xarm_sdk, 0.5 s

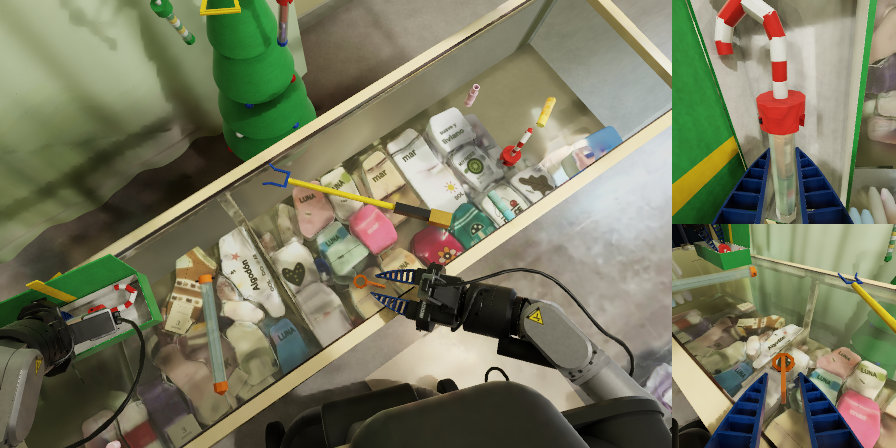R 276 -79 13, 47 80 -37, 86 -51 0, 30. L 344 483 38, 28 10 -95, -95 -9 -29, 23. Camera 186 31 910, 25 -6 -97, -25 -97 0
right.set_servo_cartesian([275.6, -79.2, 12.6, -179.8, -68.3, 59.2])
right.set_gripper_position(249)
left.set_servo_cartesian([344.4, 483.3, 38.0, -162.9, 3.9, -83.2])
left.set_gripper_position(192)

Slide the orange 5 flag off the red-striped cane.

right.set_servo_cartesian([275.7, -79.3, 12.8, -179.8, -68.4, 59.2])
right.set_gripper_position(253)
left.set_servo_cartesian([343.9, 483.4, 31.8, -163.0, 3.8, -83.2])
left.set_gripper_position(0)
